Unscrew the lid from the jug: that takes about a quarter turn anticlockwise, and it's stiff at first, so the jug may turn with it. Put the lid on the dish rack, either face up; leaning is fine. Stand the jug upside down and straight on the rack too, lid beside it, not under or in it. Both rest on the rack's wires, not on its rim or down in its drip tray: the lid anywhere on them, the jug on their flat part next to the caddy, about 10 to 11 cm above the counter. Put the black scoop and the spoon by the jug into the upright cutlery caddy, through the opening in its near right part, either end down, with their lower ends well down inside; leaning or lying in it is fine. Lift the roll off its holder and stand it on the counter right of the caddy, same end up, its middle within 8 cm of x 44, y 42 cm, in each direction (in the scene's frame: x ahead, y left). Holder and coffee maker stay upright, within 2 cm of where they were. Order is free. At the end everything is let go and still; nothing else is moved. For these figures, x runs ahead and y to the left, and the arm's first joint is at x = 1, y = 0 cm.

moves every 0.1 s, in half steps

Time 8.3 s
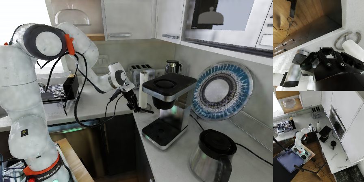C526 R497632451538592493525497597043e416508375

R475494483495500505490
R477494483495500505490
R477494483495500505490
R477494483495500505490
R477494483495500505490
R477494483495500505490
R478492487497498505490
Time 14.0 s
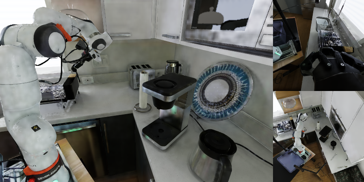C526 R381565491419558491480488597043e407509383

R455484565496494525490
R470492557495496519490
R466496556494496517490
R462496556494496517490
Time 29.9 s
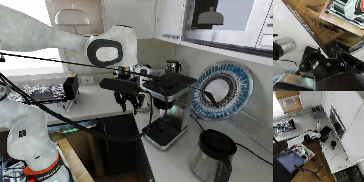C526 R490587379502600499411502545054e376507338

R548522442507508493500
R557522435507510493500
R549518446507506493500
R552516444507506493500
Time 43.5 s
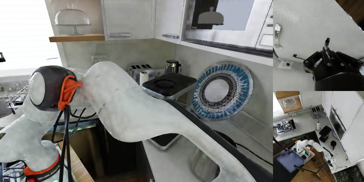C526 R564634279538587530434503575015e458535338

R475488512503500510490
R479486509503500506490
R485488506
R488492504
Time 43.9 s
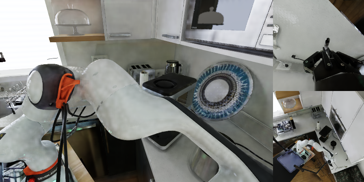C526 R562632280536588531433500575015e458534338

R490496501
R492498501
R492500501
R494498501
R494498501
R494498501
R494498501
R494498501
R494498501
R496498501
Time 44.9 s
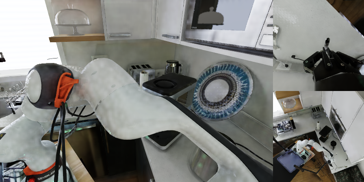C526 R562632280535588532434500575015e457534338

hold
hold
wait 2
R483456496490500512490
R466410491481500521490
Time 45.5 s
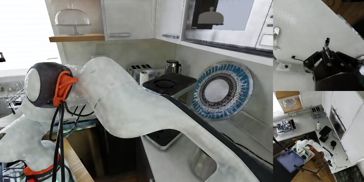C526 R560632280534589531434499575015e457533338

R452368493474500528490
R449344499472498528490
R440348519473494526490
R430362534473490524490
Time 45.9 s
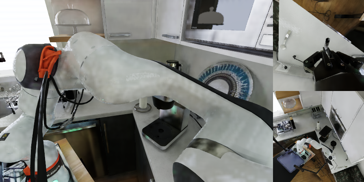C526 R550609279516597516432499573015e448523345

R432398548479486519490
R436428560484484514490
R439450566489484510490
R453468553493488505490
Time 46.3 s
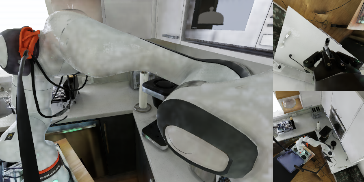C526 R541597285507599508427500568015e439516349

R454470557494486503490
R452468562494484503490
R447464568492482501490
R460468560494486499490
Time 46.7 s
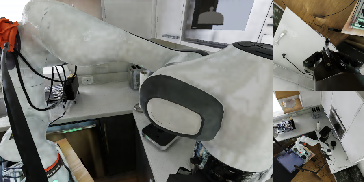C526 R531592294501600504422498562015e427510350

R461468566495484497490
R459468569495484497490
R457468577493482497490
R467470567495486495490
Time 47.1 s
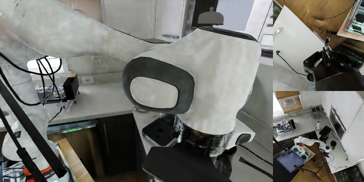C526 R524589302498600500417498556015e415506348

R466470574495484495490
R463472576495484495490
R458472583493482495490
R466476570495484495490
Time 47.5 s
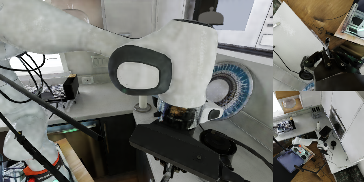C526 R518586311498600497413500549015e404504344

R464476572495484495490
R462478574493484495490
R460478583493482495490
R468480571495486495490
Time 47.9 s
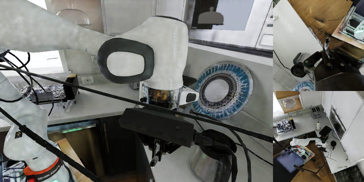C526 R511584323498600493409501541015e393504341

R466480572495486495490
R462480572493484495490
R459480581492482497490
R467480567493486497490
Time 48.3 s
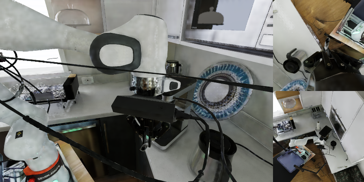C526 R505583333499599489406503533015e385505339

R468480569493486495490
R466480570493484495490
R461480578493482497490
R467482567495486497490
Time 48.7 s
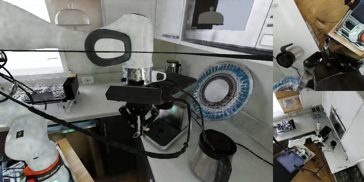C526 R498581344500599486403504524015e379506337

R468482569493486497490
R466482572493484497490
R461482580492482497490
R469482567493486497490
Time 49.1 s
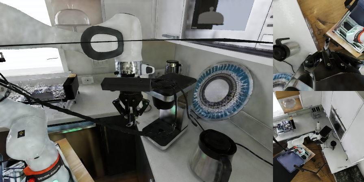C526 R493580353501598483402504517015e375508336

R469482567493486495490
R466482570493484497490
R461482580493482497490
R470482569495486497490
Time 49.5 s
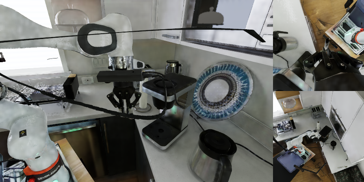C526 R487578362504598479401506509015e372509334

R468482571495486497490
R465482576496484499490
R460482585494482499490
R467484576496486499490
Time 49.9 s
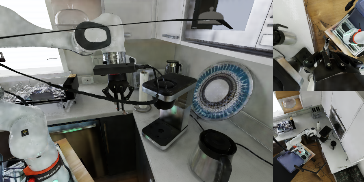C526 R481576372507596474400507500015e370510333

R465486580498486500490
R462486584498486502490
R455484593498484502490
R462486584500486502490
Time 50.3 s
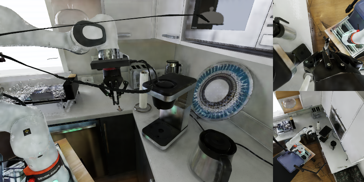C526 R474575383510595470401508491015e370510333

R460484587500486502490
R459482591501484504490
R454480600499484504490
R462480588501486506490
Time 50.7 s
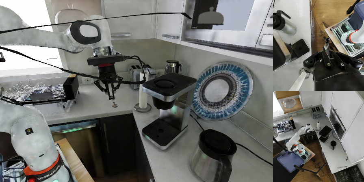C526 R469574391514594468402509483015e370510332

R461478593499486506490
R462480599497486507490
R457480609497484507490
R464484598497486508490
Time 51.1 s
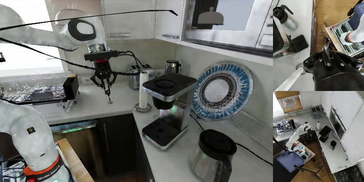C526 R462572402518592466404509474015e372509334

R462484601497486508490
R460484603497486508490
R454482612495484509490
R460484599497488510490
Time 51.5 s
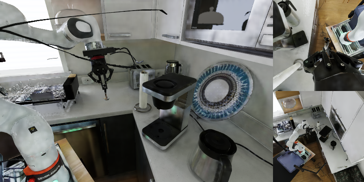C526 R456570412521591464406508466015e375507337

R456486601496488511490
R454486604496490511490
R447484611496490511490
R454488600496492511490
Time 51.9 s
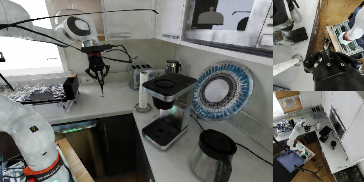C526 R451569420523590462408507460015e378506342

R450488600496496513490
R446486603494502515490
R439486610492504517490
R448488599494504515490
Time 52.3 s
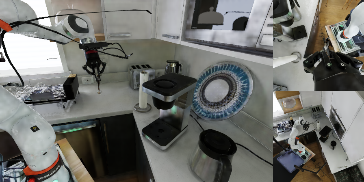C526 R443566431523588458409504459015e383504350

R446490601492508517490
R440490602492514517490
R431486609491518520490
R441490597493516519490
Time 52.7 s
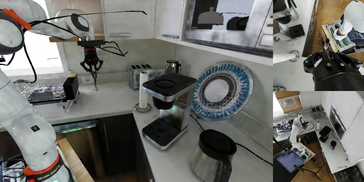C526 R436564440518586452407500465015e390503360

R440490600493520521490
R434490601491526522490
R428488603491530522490
R423486608489536524490
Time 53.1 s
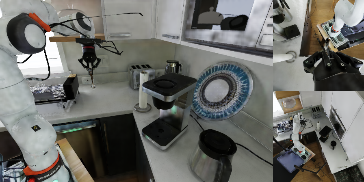C526 R427562449508584446403495477015e398505373

R419486609488542526490
R435490594489536524490
R437490594489538524490
R433488593489544524490
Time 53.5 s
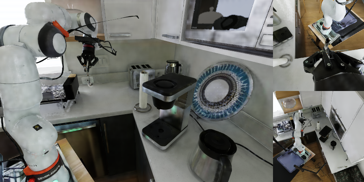C526 R418561458493581441401489497015e406510386

R423484596487550524490
R421482596485552524490
R423482596485552524490
R425484596485552524490
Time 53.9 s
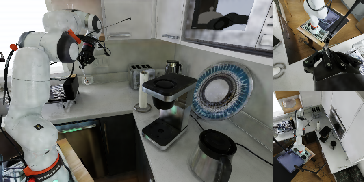C526 R408559466474576440403483520015e411516397

R427482596485554524490
R427482594485554522490
R428480591485554522490
R428480589485552522490
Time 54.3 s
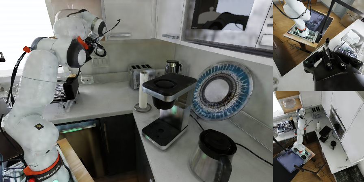C526 R396556477451567445416480550015e415523405

R426482592487554522490
R427482594489554520490
R427482594487556520490
R426482590487556520490
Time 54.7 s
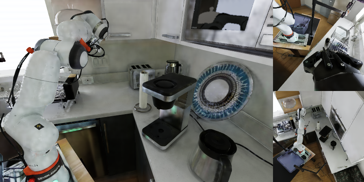C526 R385553488434560455433479571015e416524406

R426484586485558520490
R427484581485558520490
R426484575484558518490
R427482567486556516490
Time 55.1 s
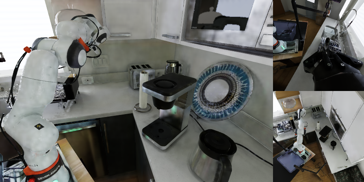C526 R374552499420552470455482587015e415522404

R445486551490544514490
R449494536494536511490
R453500527496528511490
R457504524497524510490
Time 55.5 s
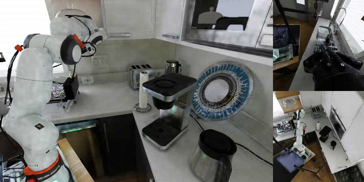C526 R366552502415549479468485593015e412518400

R463504522497520510490
R471504520499516508490
R477502520501514508490
R479498519501512508490
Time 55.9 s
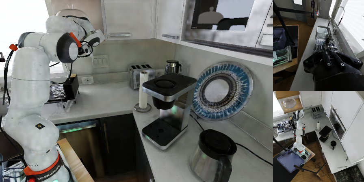C526 R361554502415549481471486595015e410516397

R479498519501512510490
R481496519503510510490
R481498519503510510490
R483496521503510510490
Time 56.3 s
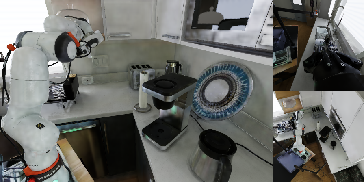C526 R359555502415548481472487595015e409515396

R487494522503510510490
R493490521503508510490
R495488523505508509490
R497488523505508509490
R497488523505508509490
R497488523505508509490
R498490525505508509490
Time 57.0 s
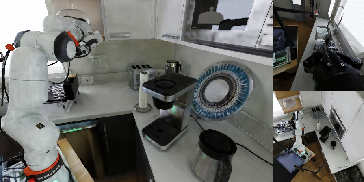C526 R358555502414548482472487595015e408515396

R498490525505508509490
R499492518503506508490
R500492516503506508490
R500494516503506506490
R500494516503506506490
R500494514503504506490
R500494514503504506490
R500494514503504506490
R500494514503504506490
R500494514503504506490
R500494514503504506490
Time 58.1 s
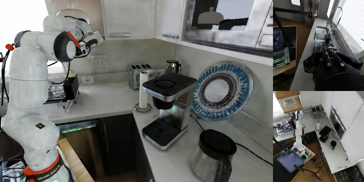C526 R357555503413547484474486596015e408515396

R500494512503504506490
R501496510
R503500506
R505500503
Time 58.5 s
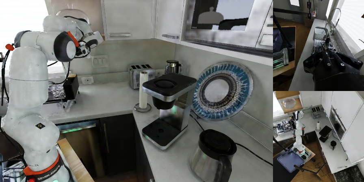C526 R357554504412546485476485596015e408515396

R505500503
R505500503
R505500503
R505500503
R505500503
R504500501
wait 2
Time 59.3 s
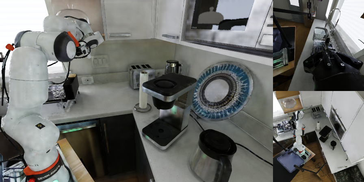C526 R357554504412546486476484596015e409515396

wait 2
R494506527
R487512552
R483532565
R480550572
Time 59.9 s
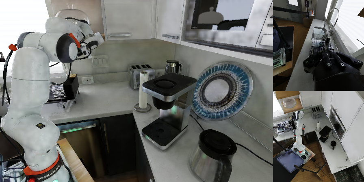C526 R356556509411545487478483596015e409517399

R485574561
R489590548
R495592535499496496490
R496582527501496494490
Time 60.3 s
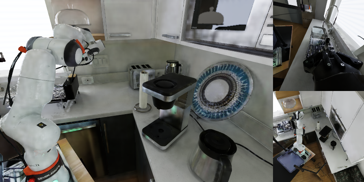C526 R355568515410543487478484596015e411522405

R497570521501496494490
R496548513501496492490
R495542509501496492490
R497540507501496492490
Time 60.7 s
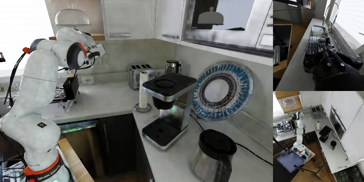C526 R354574517410542487479484596015e412524408

R497540507501496492490
R497540505501496494490
R497538505501496494490
R497536505501496494490
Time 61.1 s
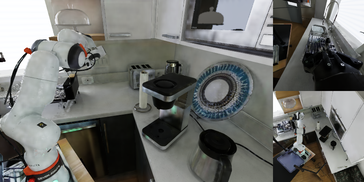C526 R354577517410542487479484596015e412525409

R497534505501496492490
R497534505501496492490
R496528503501496492490
R496524503499496492490
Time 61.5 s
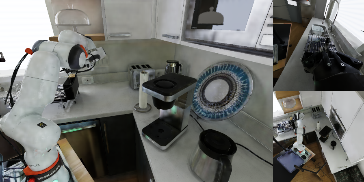C526 R354580518410542487479484596015e412526409

R498520500499496492490
R498518500501496492490
R498516500501496492490
R498516500501496492490
R498516500501496492490
R498516500501496492490
R498516500501496492490
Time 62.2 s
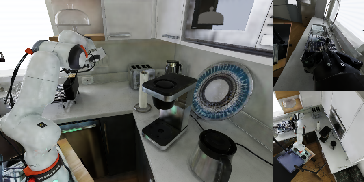C526 R354581518411544487478484596015e412526410

R496512501499496494490
R498506502
R501502504
R503500508
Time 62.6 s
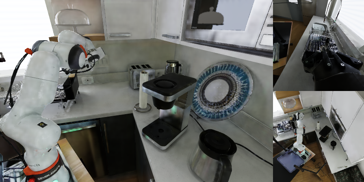C526 R353583517412545486476484596015e411526410

R503498508
R503498508
R503498508
R503498508
R503498508
R503498506
R501498504
hold
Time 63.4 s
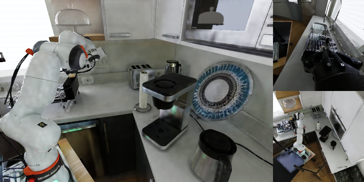C526 R354583518412546486476484596015e412527410

hold
hold
hold
hold
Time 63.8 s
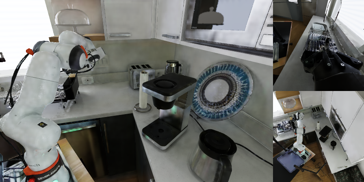C526 R354583518412546486476484596015e412527411

hold
hold
hold
hold
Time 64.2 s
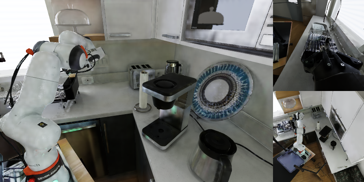C526 R354583518412546486477485596015e412527411

R502498498500498500519
R502500498500500500519
R502500500500500500519
R502500500500500500510
